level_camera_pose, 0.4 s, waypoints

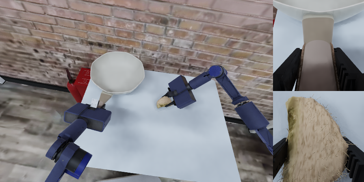R 219 634 338, -54 83 -10, -19 -1 98, 50. L -122 559 261, 18 65 74, 97 1 -24, 31. Base. Head -9 59. Camera 660, 7 85 53, 100 -8 0
R555659335446583490481499598050 L469640315518565574597501476031 B500500500 E500500

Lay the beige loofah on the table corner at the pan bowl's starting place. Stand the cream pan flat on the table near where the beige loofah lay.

R555658334446583490481499598007 L470640315518565574597500477000 E500498
